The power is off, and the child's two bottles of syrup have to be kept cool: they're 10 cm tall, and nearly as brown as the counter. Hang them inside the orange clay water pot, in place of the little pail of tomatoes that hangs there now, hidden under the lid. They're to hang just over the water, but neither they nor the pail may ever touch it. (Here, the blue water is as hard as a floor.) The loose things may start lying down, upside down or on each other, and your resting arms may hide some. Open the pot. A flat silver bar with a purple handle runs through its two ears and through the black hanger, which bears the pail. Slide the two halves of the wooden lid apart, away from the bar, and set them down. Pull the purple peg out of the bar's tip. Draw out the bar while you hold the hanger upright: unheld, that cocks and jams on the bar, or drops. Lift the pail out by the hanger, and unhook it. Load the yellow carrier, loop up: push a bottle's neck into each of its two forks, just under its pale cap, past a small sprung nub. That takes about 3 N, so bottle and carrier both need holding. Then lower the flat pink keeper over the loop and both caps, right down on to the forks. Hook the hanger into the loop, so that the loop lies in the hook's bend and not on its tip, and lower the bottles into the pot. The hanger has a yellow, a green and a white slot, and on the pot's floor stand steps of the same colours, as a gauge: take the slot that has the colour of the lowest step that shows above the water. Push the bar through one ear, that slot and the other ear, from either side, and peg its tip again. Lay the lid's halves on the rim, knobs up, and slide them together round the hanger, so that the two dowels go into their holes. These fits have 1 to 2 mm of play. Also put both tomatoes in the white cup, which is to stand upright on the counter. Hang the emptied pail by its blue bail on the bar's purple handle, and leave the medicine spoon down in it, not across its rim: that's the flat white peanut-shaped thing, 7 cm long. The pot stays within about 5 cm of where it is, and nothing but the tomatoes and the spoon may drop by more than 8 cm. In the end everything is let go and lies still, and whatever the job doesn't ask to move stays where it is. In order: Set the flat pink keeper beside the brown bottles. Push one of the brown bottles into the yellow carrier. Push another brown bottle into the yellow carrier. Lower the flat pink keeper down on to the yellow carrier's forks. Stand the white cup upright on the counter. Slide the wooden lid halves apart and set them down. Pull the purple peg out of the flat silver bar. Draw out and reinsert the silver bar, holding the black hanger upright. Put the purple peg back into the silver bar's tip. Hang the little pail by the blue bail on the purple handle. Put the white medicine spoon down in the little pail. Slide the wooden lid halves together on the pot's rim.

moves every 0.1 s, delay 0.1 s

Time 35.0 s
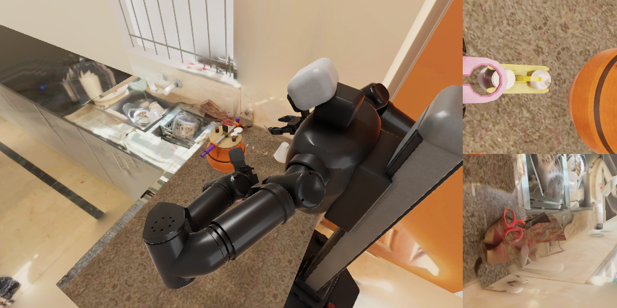C548 R552697483432544558565501576086e674658412 L503703389485587547596501530043e474611293

R549538461499493499500
R549539459499493498500
R544536463499494498500
R538530468499495499500
R527522478499497499500 Le502504496
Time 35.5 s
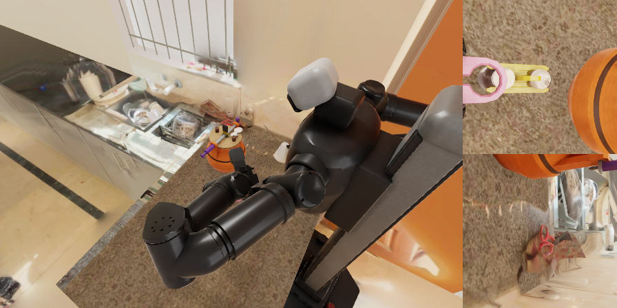C548 R572711466424541550555501583086e683633400 L503703389485587547596500529043e474611293

R519515486499498499500 Le502504496
R508505493
R504504497
hold
hold
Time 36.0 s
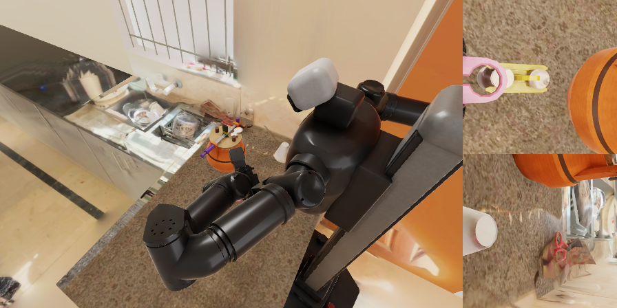C548 R578715462423542548553501585086e683630398 L503703389485587548596500530043e474612292

hold
hold
hold
L498500507
L495499514
L490500530
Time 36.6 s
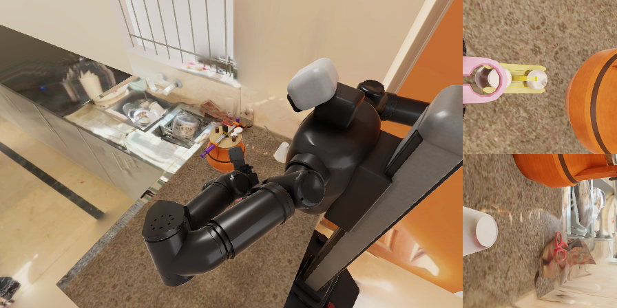C548 R578715461423542548553501585086e683630398 L503703391485587548595500530043e473610296

L486500543
L486500542
L489500536
L494505521
L498510509
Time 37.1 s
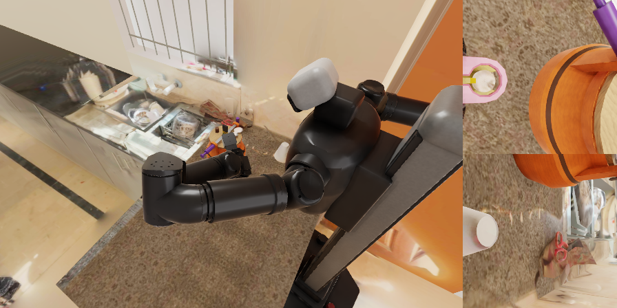C548 R578716461423542548553501585086e683630398 L497703408485587547595500530043e466600318

L501508501e498508502
L501504500e499505499
hold
hold
hold
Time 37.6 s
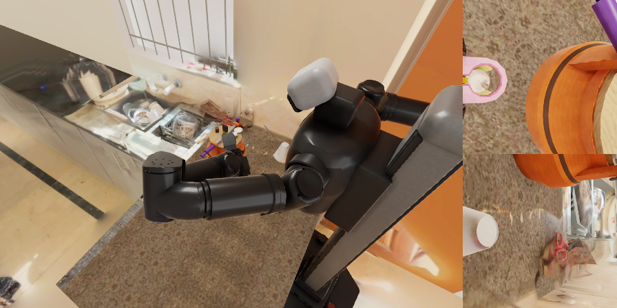C548 R578716461423542548553501585086e683630398 L496706409485587547596500530043e465602321

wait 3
L500501500
L501502500
L501503499
L501504499
L500503499
L500504498
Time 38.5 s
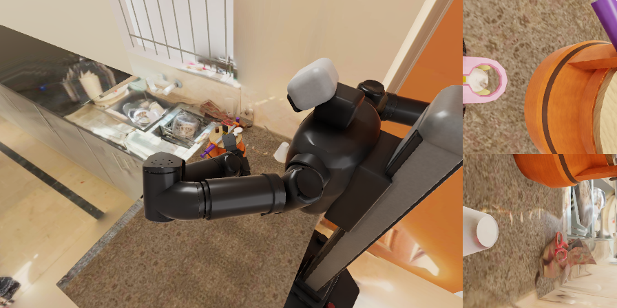C548 R578716461423542548553501585086e683630398 L497706410485586548596500530043e464603321

L500504498
L501505498
L501505499
L500505499
L500505498
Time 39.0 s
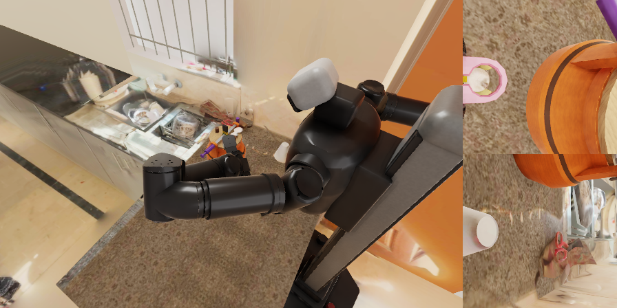C548 R578716461423542548553501585086e683630398 L497708410485586548596500530043e464604322

L500505498
L501505498
L501504499
L501504499
L500505499
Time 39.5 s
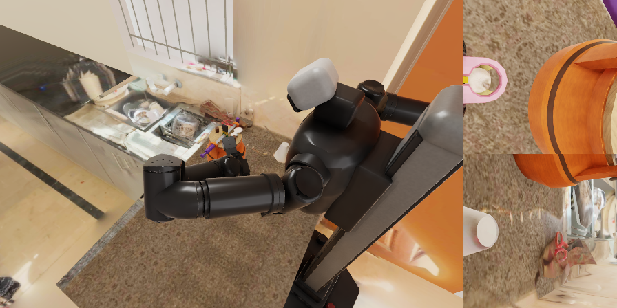C548 R578716461423542548553501585086e683630398 L497710410485586548596500530043e464605322

L500505498
L501505498
L501505499
L501505499
L501504498
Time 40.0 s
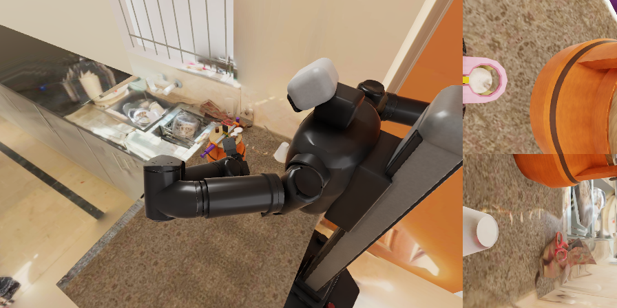C548 R578716461423542548553501585086e683630398 L496711410485586548595500530043e464606323

L501504498
L500505499
L500505499
L501505498
L501503498
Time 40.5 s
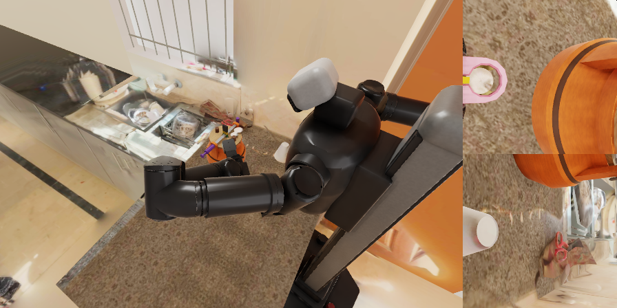C548 R578716461423542548553501585086e683630398 L496713409485586548595501530043e464607324

L501502498
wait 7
L500501500
L501503500
L500504499
L500503499
L499502500
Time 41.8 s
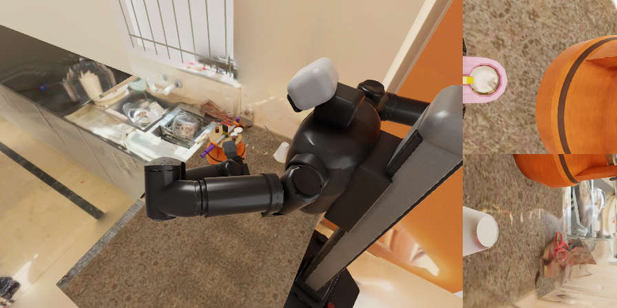C548 R578716461423542548553501585086e683630398 L497715409485587548596500529043e463608324

L500503500
L500504500
L500504500
L499504500
L499503500
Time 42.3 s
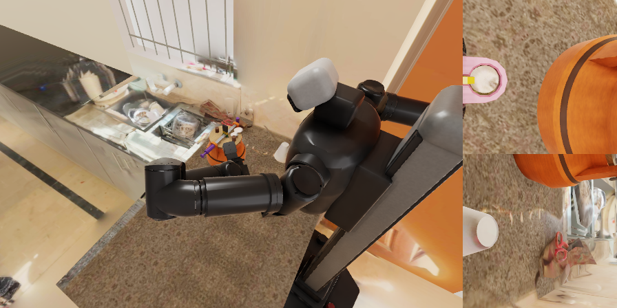C548 R578716461423542548553501585086e683630398 L497716409485587548596500530043e463608325

L500503500
L500504500
L500504500
L500504500
L500503500
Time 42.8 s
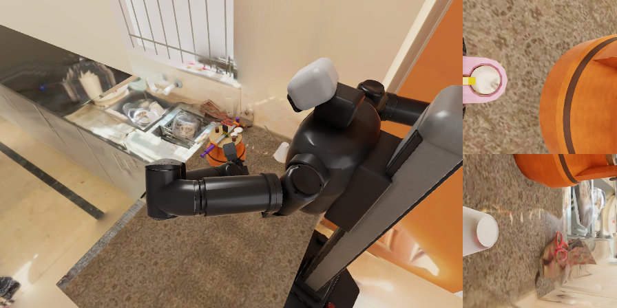C548 R578716461423542548553501585086e683630398 L497718409485587548596500530043e463609326

L500504500
L499504500
L499504499
L500503500
L500503500
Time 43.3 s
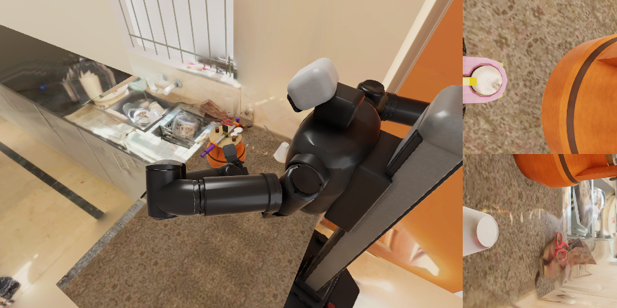C548 R578716461423542548553501585086e683630398 L497719409485587548596501530043e463610326

L500502500
L500502499
L500502499
L499502499
L499502499
L500502499
L500502498
L499502498
R496502502 L499502498
R493505505 L500502498
R484508511501500500495 L500502498499500500509
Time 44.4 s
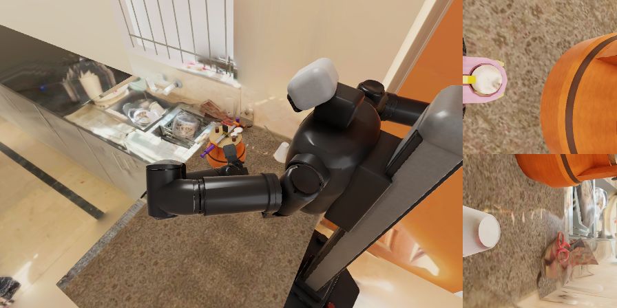C548 R578717462423543548553501585086e682632398 L497720409485586548596500529043e463611327

R478511515501500500495 L499502498
R474510516501500501492 L499502498499500500518
R474511516500500501494 L500501499500500499518
R480508513500500501495 L500500500500500499513
R485503510 L499500500500500500505
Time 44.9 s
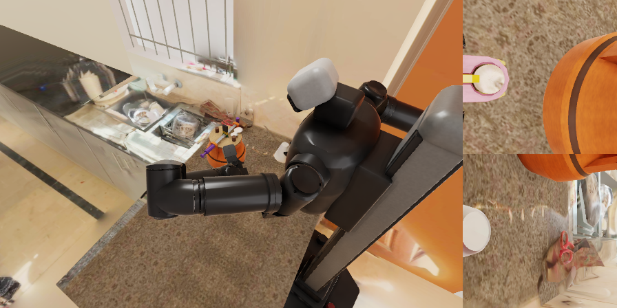C548 R568723468424543548553501584078e680644402 L497720409486587547596500529057e463611327

R493502505500500501460
R497500502500500501460
R498500500500499500460
R498499500500499501460
R498499500500500501460
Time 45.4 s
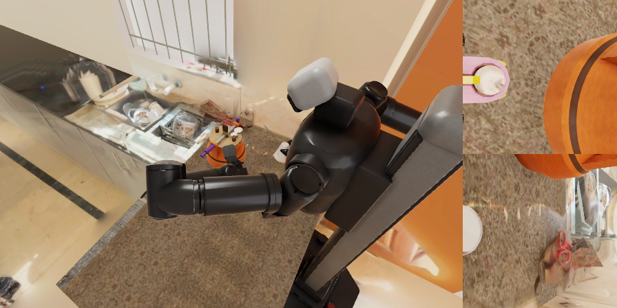C548 R566724470423543548553501585050e679647404 L497720409485587547596500529060e463611326

R499499501500500500460
R499499500500500500460
hold
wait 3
R500494500 L500494500
R500488500 L500488500
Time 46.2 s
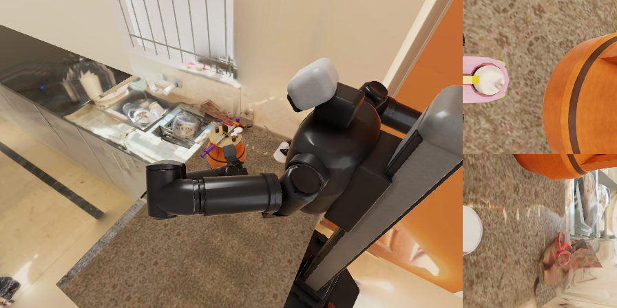C548 R565723470423543548553501585050e679647404 L497720409485587548596500529060e463610325

R497479498497500502490 L501475498501499500500
R494473495493500504490 L501465498502499499500
R483478485482499511490 L505483486513495493513
R475487477473499518490 L507505473523491488513
R470491475468499521490 L516530452524486480524
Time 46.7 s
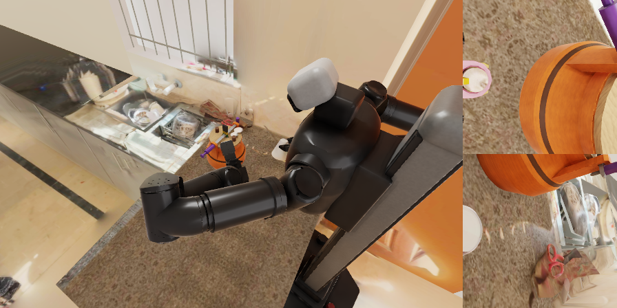C548 R561714465418542539552525582050e680644404 L497709407488579560595491531065e469611308

R467491474465499522490 L518534454527483478518
R466491473465499522490 L523528467526481477518
R466491473465499522490 L529518481526482478511e596552454
R466491473464499523490 L539497508530483480506e609561469
R466491474464500523490 L541489520528480479500
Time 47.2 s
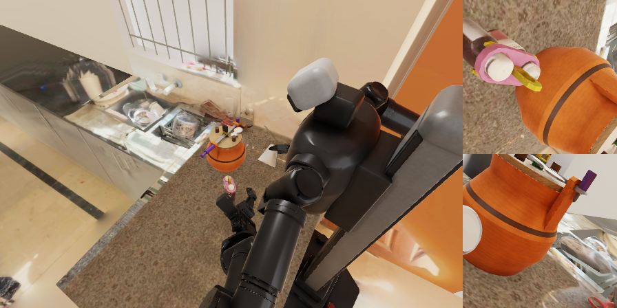C548 R544709451404523515528586544050e676654407 L509718395490542590574443535092e509639269

R467492474466500522490e476532495 L542476532529481480500
R468492475467499521490 L543476533528482480500
R474493480472499517490 L538480529524485483500
R479494484478500514490 L533484525520488486500e570520533
R486496489486500510490 L522489517513492491500e549510525
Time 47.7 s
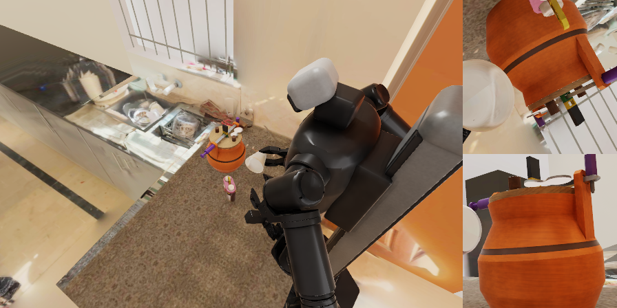C548 R530705439401495509493599488050e666667407 L528706409469501595543411515092e553661274

R490498492491500506490 L513495510507494493500
R495498497496500503490e498503506 L505498504503497497500
R498498498e501501507 L502500502
hold
hold
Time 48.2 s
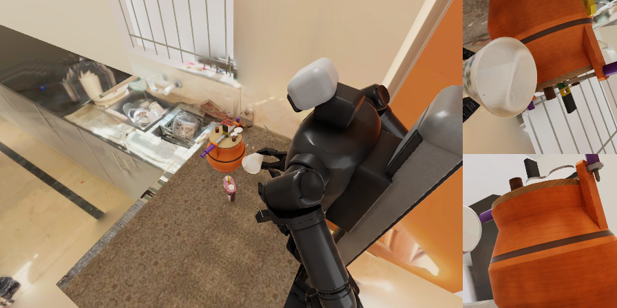C548 R526704436401488510486596477050e663670407 L533704413463495593535407509092e566664281

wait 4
L497500506
L494500513501500499500
L489498523502501499500
L485499530
L485497531
